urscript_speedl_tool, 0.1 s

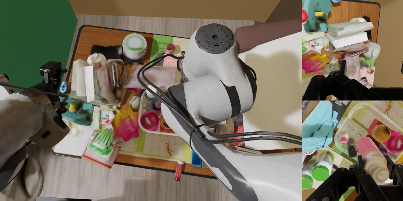R 112 761 247, 0 100 1, -88 0 -47, 38. L -231 662 241, 7 82 57, 9 -57 82, 87. Camera 1034, 0 96 29, 100 0 0

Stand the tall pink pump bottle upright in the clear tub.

speedl(in_tool([0.005, -0.009, 0.124, -0.04, 0.01, 0.01]), a=5) # right
rq_move(254) # right
speedl(in_tool([0.000, 0.000, 0.000, 0.00, 0.00, 0.00]), a=5) # left
rq_move(0) # left
